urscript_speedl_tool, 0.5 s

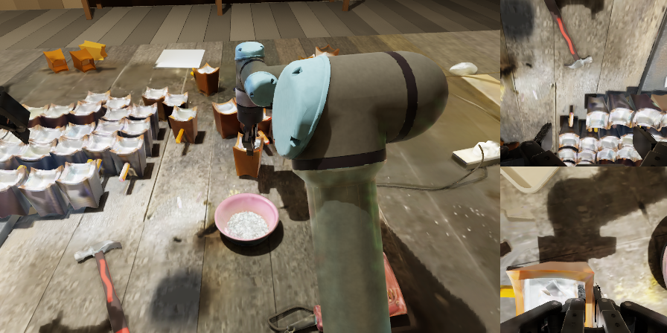R 1 592 825, 0 100 0, -18 0 -98, 10. L -414 298 448, -5 89 45, -99 0 -12, 87. Camera 713, 0 62 78, 100 0 0

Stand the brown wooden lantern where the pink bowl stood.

speedl(in_tool([0.000, 0.001, 0.010, 0.00, 0.00, 0.00]), a=5) # right
rq_move(176) # right
speedl(in_tool([0.000, 0.000, 0.000, 0.00, 0.00, 0.00]), a=5) # left
rq_move(1) # left
